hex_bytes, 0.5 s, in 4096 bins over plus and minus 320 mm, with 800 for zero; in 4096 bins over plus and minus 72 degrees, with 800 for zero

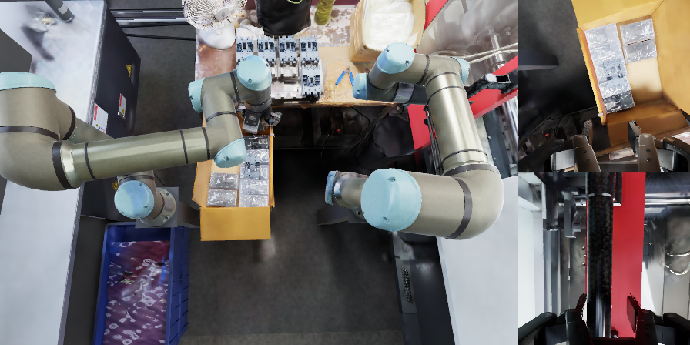R 611 729 418, 100 0 -9, 9 1 100, 47. L 7 854 386, 5 100 5, -97 4 26, 45. Camera 1109, 0 97 24, 100 0 0

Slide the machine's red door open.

80383A7F97D880080876C76D7B47C38167CD8AD7C4
